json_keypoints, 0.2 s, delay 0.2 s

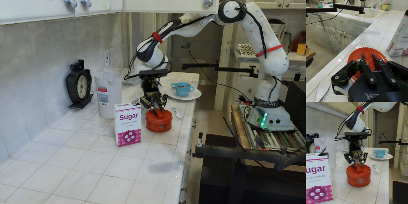R 520 269 73, -42 79 -45, 88 47 0, 27. Camera 393 1181 523, 15 -90 -40, -99 -17 1
{"arm": {"points": [570.2, 174.4, 126.4, 499.3, 258.3, 72.6, 540.9, 280.3, 72.6]}}

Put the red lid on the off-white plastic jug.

{"arm": {"points": [569.3, 170.9, 152.6, 511.7, 262.0, 99.0, 529.6, 271.0, 98.9]}}
